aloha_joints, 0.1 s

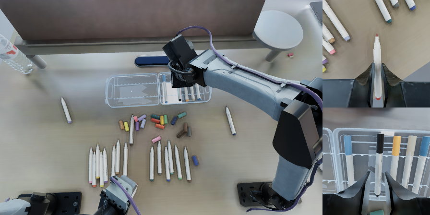R joints 37 122 94 -35 16 30, 407 -88 43, 51 5 -86, 6 -100 -2, 23. L joints -104 72 38 -33 -35 -68, 7 100 59, 48 -45 -75, -53 -83 16, 11. Camera 80 4 646, 35 -3 -94, -5 -100 1
[-1.819, 1.251, 0.655, -0.579, -0.618, -1.185, 0.12, 0.646, 2.137, 1.642, -0.607, 0.271, 0.531, 0.27]

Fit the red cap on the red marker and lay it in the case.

[-1.705, 1.011, 0.570, -0.605, -0.557, -1.102, 0.00, 0.697, 2.024, 1.609, -0.667, 0.126, 0.289, 0.27]
